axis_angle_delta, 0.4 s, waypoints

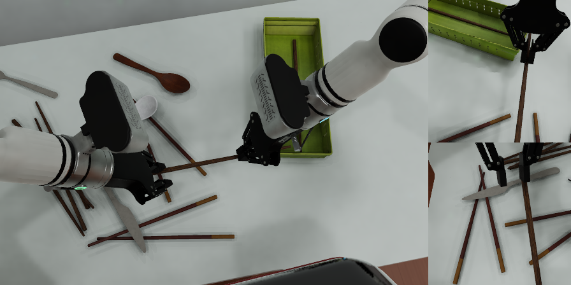R 348 -76 110, 1 50 -86, 100 -4 0, 5. L 333 63 140, 8 -50 -86, -98 -17 1, 22. Camera 110 33 781, 37 -9 -92, -24 -97 0

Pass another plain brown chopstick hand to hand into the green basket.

right position: 2.2 -3.0 -0.7; rotation: 0.00 -0.02 -1.00 23.3; gripper: 0.0
left position: 1.4 4.4 -1.5; rotation: 0.01 -0.03 1.00 25.3; gripper: 2.1
